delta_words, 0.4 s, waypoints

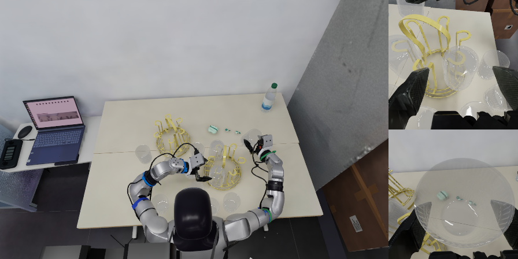R 258 939 559, -40 25 88, 91 20 36, 75. L 35 918 392, 85 52 13, 16 -2 -99, 81. Camera 1128, -2 83 55, 100 3 0

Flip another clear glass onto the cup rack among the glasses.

R left 35 up 68 near 28 tipaway 17 ccw 5 tipleft 18 close 17 L left 7 up 43 away 18 tipnear 13 cw 5 tipright 24 open 1
